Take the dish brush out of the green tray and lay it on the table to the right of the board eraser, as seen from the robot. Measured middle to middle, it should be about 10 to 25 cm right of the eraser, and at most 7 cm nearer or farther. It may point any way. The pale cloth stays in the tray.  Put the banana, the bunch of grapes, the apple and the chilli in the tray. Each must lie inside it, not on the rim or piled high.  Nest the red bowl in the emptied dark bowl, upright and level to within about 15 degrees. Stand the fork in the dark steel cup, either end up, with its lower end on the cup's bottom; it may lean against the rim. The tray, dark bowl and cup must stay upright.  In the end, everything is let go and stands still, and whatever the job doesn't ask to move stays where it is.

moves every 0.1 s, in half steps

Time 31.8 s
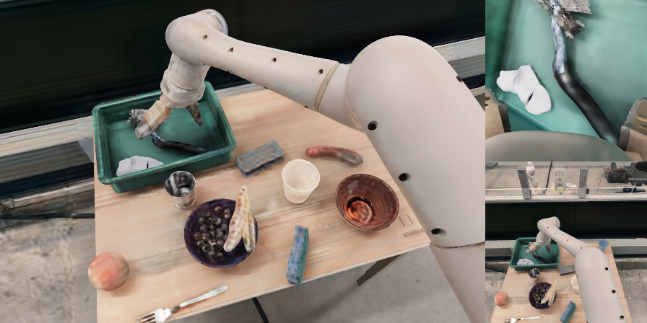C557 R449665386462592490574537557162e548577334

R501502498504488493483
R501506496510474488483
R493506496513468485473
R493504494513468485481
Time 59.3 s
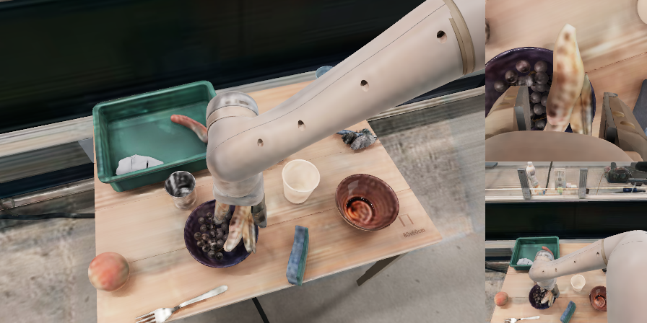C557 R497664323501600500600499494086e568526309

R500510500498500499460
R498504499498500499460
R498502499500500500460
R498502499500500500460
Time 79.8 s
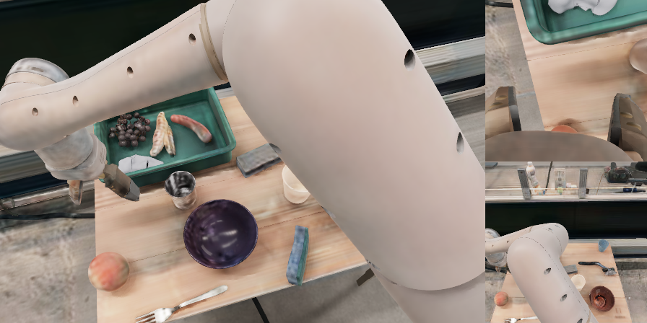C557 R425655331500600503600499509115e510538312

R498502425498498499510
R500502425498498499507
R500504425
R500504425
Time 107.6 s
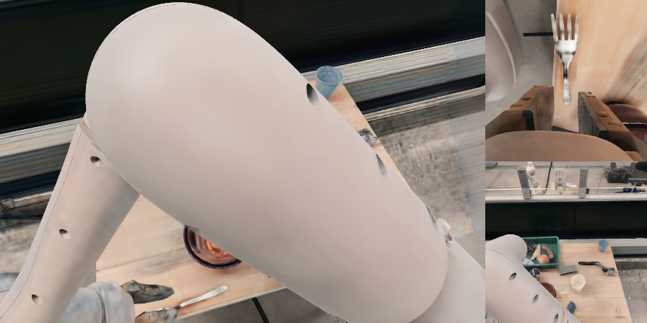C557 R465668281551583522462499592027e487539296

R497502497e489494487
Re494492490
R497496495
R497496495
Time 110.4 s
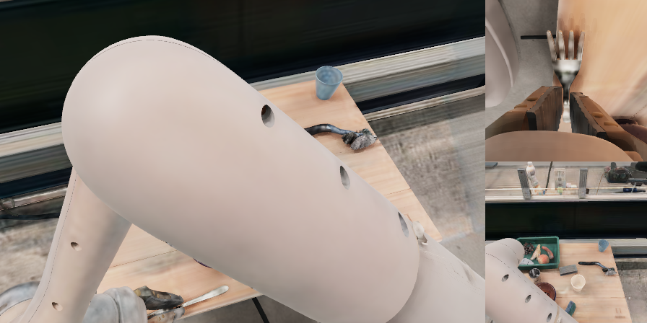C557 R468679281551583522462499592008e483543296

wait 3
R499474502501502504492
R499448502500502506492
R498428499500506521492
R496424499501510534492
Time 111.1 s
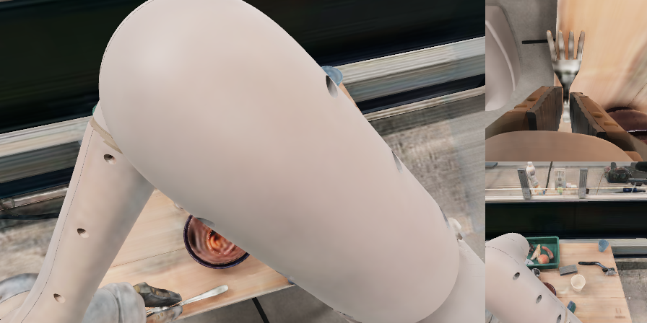C557 R468670281544588521465495594008e492535297

R496418505502512538492
R498418508504512538492
R498418508504512538492
R498420508504512538492
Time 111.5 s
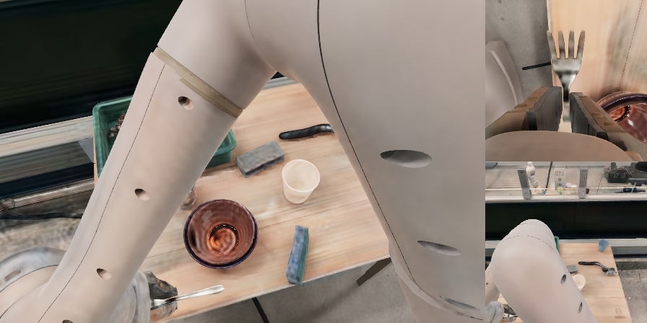C557 R467656281521596519476486596008e515520297

R498424514504512538492
R501428519504512537492
R501434525504514537492
R502438530504514538492
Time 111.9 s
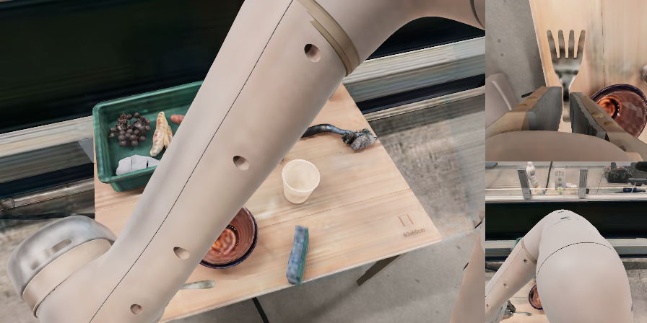C557 R466644283496598520489480597008e537510292

R506444539504512538492
R507446543504512537492
R509452550505514535492
R508458554504514537492
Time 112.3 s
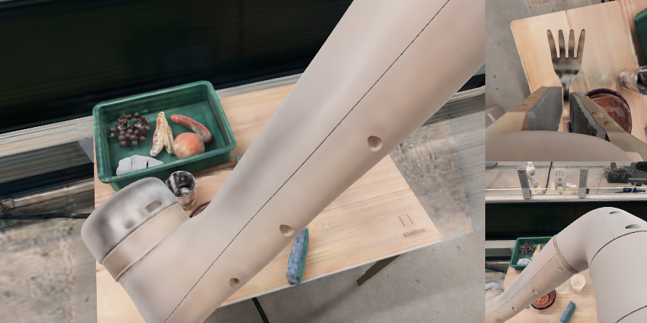C557 R465635291472593523504478597008e558504285

R511464563504514537492
R512468568505514535492
R515476573503514532492
R515482573503512532492
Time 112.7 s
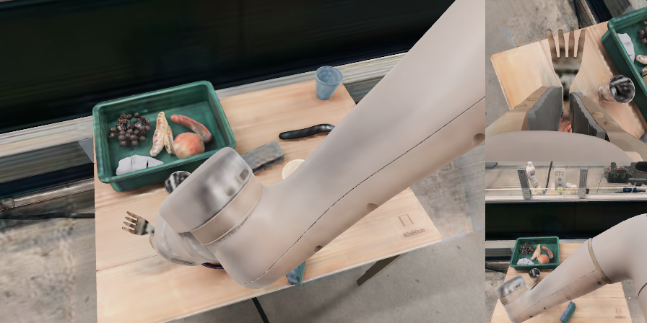C557 R465629304451583528518479596008e571502280

R516488575503514532492
R518494576502514532492
R517502571501514534492e552540531
R519508574501514534493e561558548
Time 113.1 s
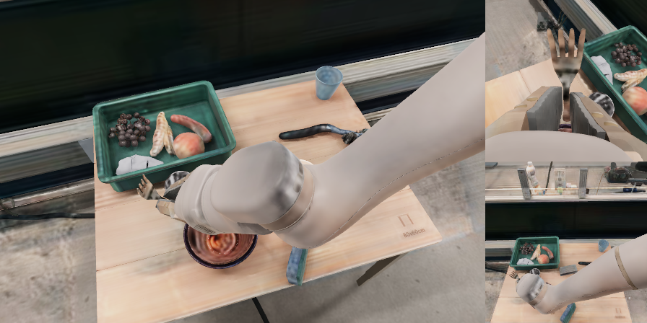C557 R464626317433567533529482594008e580506283

R526518578497518534493
R526522578497518534493
R522520548497512520493
R520522541497512518493
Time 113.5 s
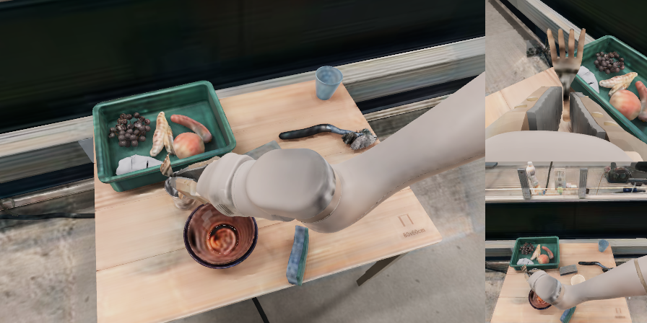C557 R467628329424552539539489591008e591520294

R503512540500510523493
R508520540498510522493
R508514523497508512493
R507512519497506510493
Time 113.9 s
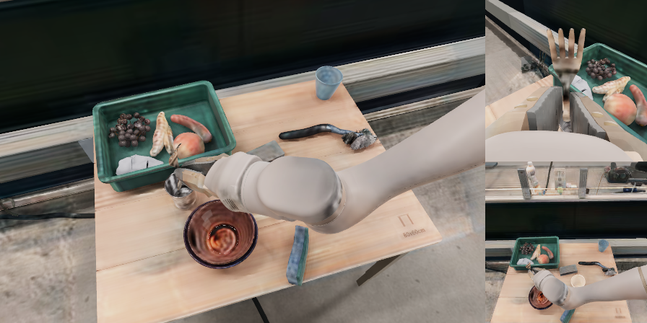C557 R467631335421543543545494589008e597532301

R498506520501504513493e528552525
R502510521499506512493
R503510518497506510493
R502506515499504510493
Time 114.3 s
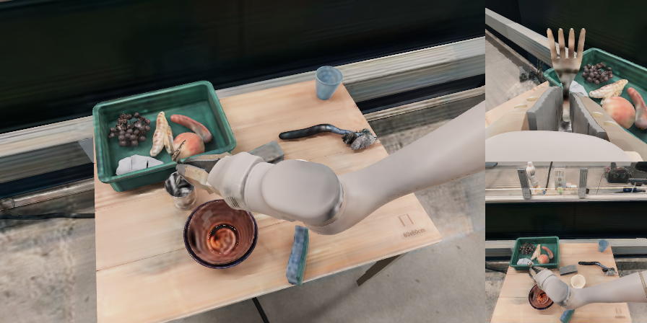C557 R468632338419538545547497588008e601540305

R500504515499504510493
R502506515500504508493
R501504513500504508493
R500500508
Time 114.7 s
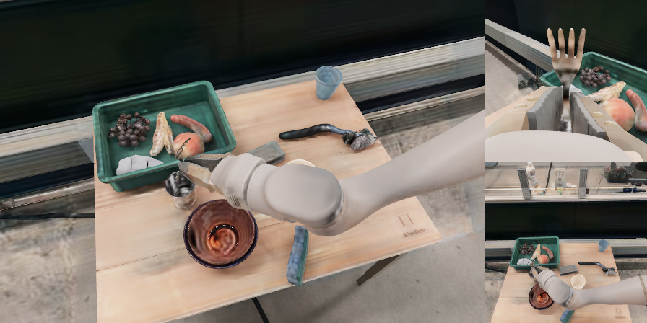C557 R468634341418533546549500587008e604547307

R499498504
R497494503
R498494501
R498494501
R499496502
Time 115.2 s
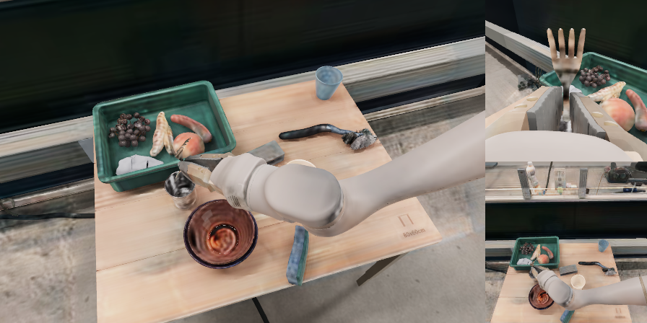C557 R468633341418533547549500587008e605549308

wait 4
R500520500
R500542500
R501562498
R499566496
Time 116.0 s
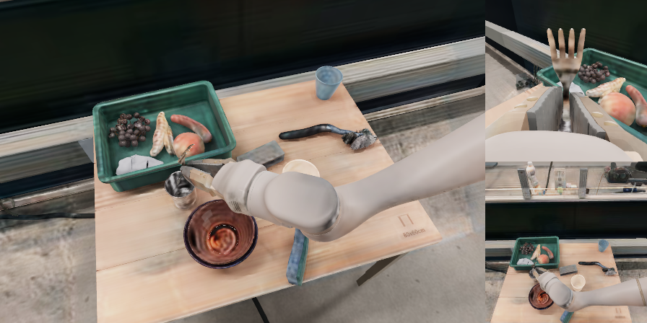C557 R468640342418532547550499587008e605555311

R497544495e516562517
R499538496e520562512
R504538499
R505540497
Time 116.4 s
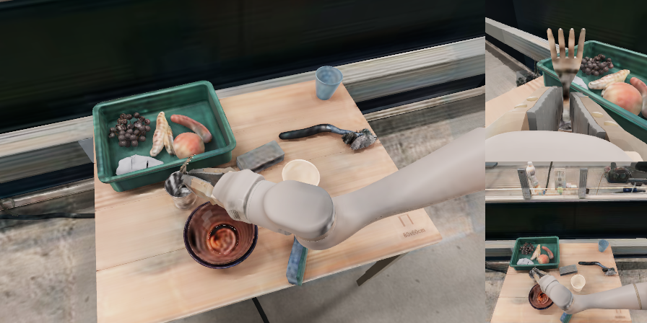C557 R468647341418532547549500587008e607566314

R502528499
R501522498e518544501
R501520498e523550500
R504524499
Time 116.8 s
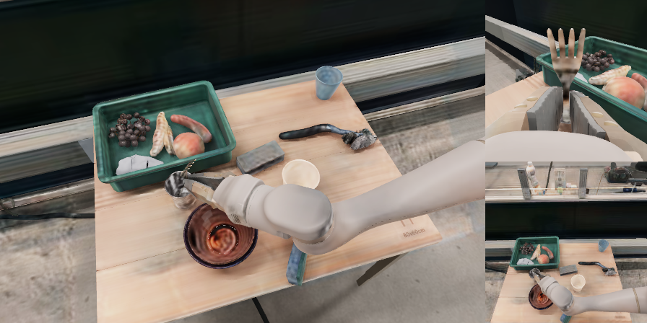C557 R468651341418532547549499587008e609573315

R502522499
R501518498
R501520498e518542497
R501518498e520546495
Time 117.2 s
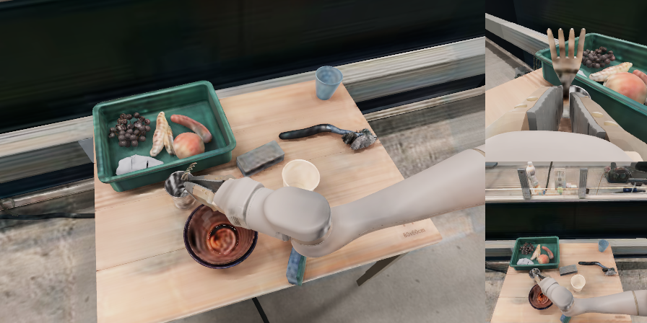C557 R468654341418532547549499587008e611578315

R502512499498500501514
R502506499498500499509
R501502498500500500505
hold
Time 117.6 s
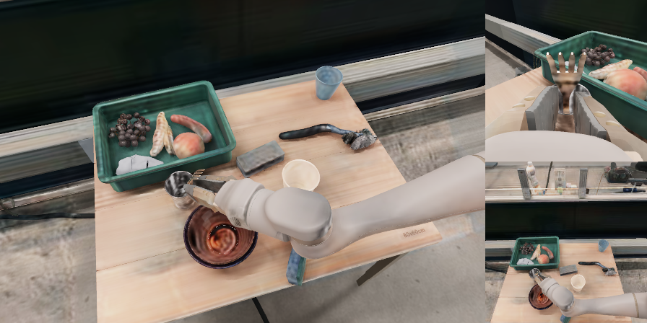C557 R468655341418532547549500587017e612581315

hold
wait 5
R500502500500500500504
hold
R500502500500500500507
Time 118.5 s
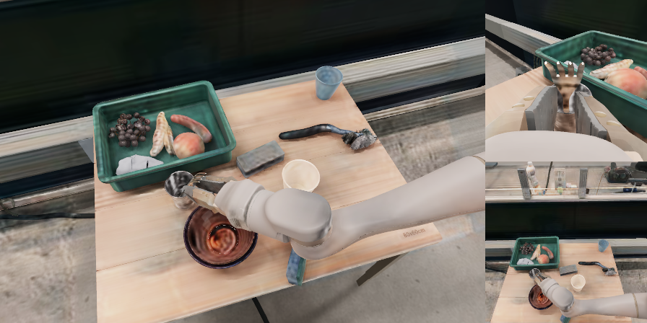C557 R468655341418532547549500587021e612582315

R500502500500500500505e512522493
R500502500500500500506e517526492
R503504503
R501502502498500499508
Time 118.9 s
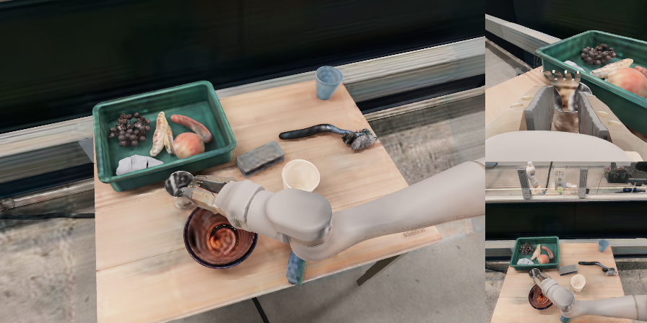C557 R468656341418532547549500587029e614585314

R499502502501500498506
R499502502501500498513e515530492
R498502499500500500511e517536490
R507500498498502501524
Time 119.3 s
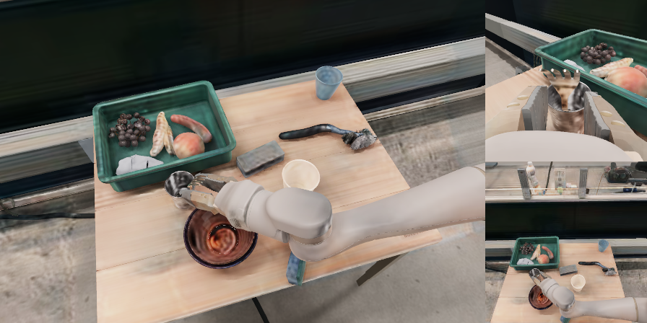C557 R468656341418532547550500587047e616587313

R507492496500500500519
R520478487502498501523
R532466482502498501515e543484464
R548454478501500498523
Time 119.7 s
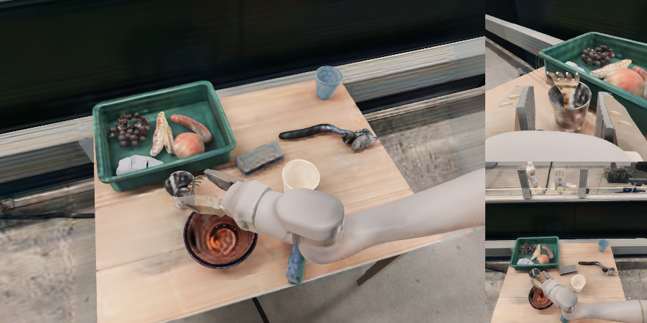C557 R472652338417532546549501587077e621584308

R555444476501502498516
R557438474504500499519e559446431
R557440474504500499512e559448423
R539464488502502499506
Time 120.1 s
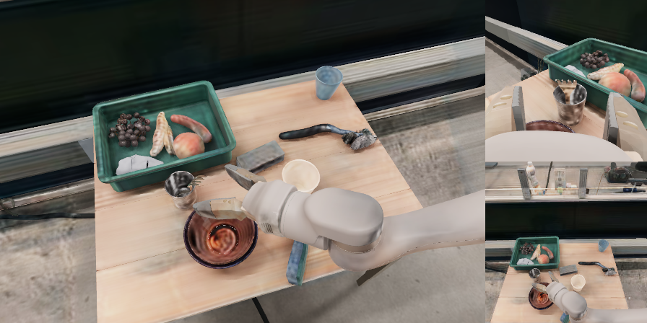C557 R482642332418532546549501587099e630574298

R516484500
R500496500
R499496498
R499496498
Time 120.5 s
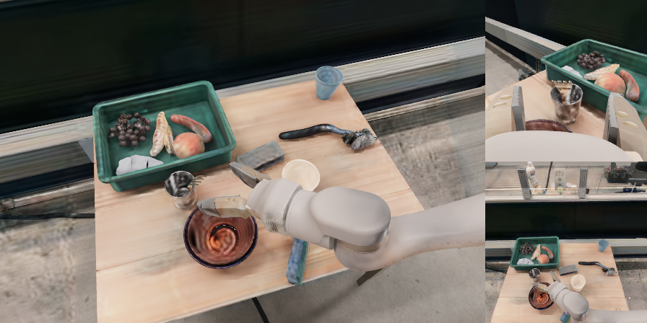C557 R484640333418532547550500587099e631572296

R499498498
hold
hold
hold
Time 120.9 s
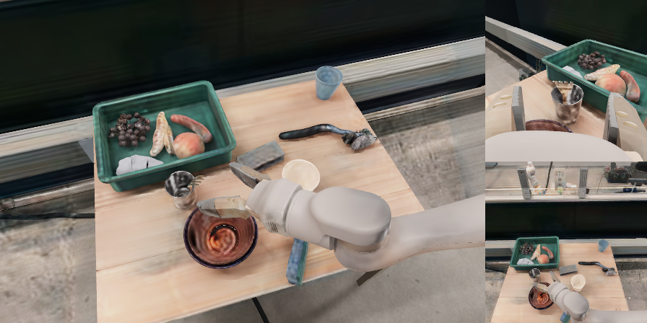C557 R484640332418532547550500587099e631572295

hold
hold
hold
hold
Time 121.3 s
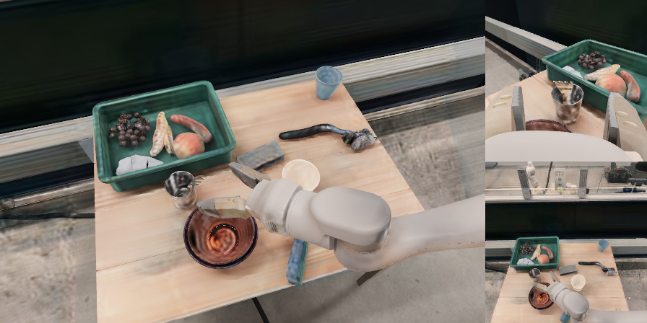C557 R484640332418532547549500587099e631572295

hold
hold
hold
hold
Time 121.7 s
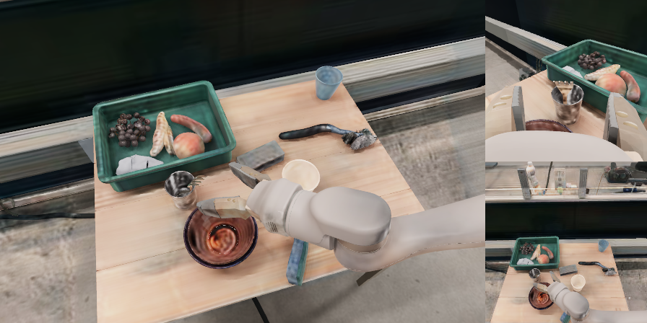C557 R484640332418532547549500587099e631572295

hold
hold
hold
hold
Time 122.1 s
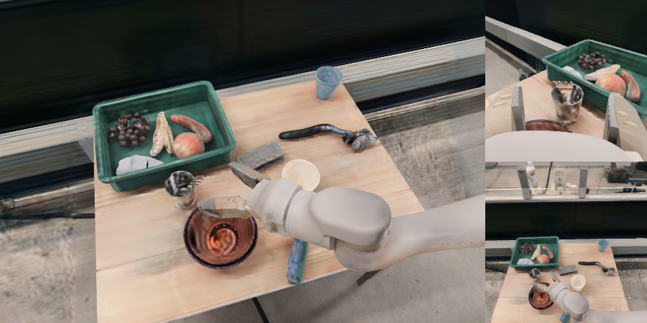C557 R484640332418532547549500587099e631572295

done
